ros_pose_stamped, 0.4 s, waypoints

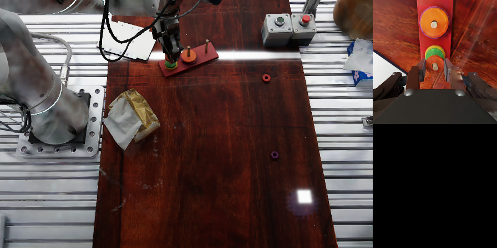R 307 182 65, 0 0 -100, 40 -91 0, 30. Camera 360 -353 847, -1 38 -93, 100 0 0
pose: {position: {x: 0.3070, y: 0.1822, z: 0.0648}, orientation: {x: -0.978, y: -0.206, z: -0.003, w: 0.001}}
gripper: {position: 0.0297}

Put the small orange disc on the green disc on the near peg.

pose: {position: {x: 0.3068, y: 0.1826, z: 0.0599}, orientation: {x: -0.979, y: -0.205, z: -0.002, w: 0.001}}
gripper: {position: 0.0000}
